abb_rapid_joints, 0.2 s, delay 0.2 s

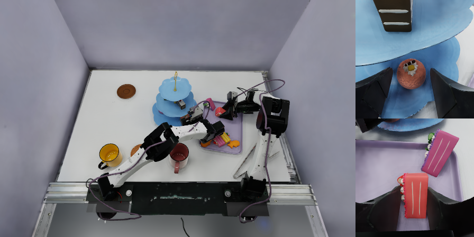R joints -11 134 93 -58 -69 -100, 427 -239 21, 12 92 -36, 99 -12 1, 40. L joints -60 150 120 -58 -82 -91, 386 -43 39, 86 49 -14, 50 -87 3, 68. Camera -165 19 933, 52 -1 -86, 0 -100 2
T_ROB_R: MoveAbsJ [-10.6,134.1,92.6,-57.7,-68.6,-100.3], vmax, fine, tool0;
T_ROB_R: g_MoveTo 40.0;
T_ROB_L: MoveAbsJ [-60.2,150.3,119.8,-58.4,-81.6,-90.8], vmax, fine, tool0;
T_ROB_L: g_MoveTo 67.7;

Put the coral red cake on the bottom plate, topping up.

T_ROB_R: MoveAbsJ [-10.7,133.5,92.3,-57.9,-68.8,-100.8], vmax, fine, tool0;
T_ROB_R: g_MoveTo 0.0;
T_ROB_L: MoveAbsJ [-60.9,149.9,120.2,-60.3,-81.5,-92.2], vmax, fine, tool0;
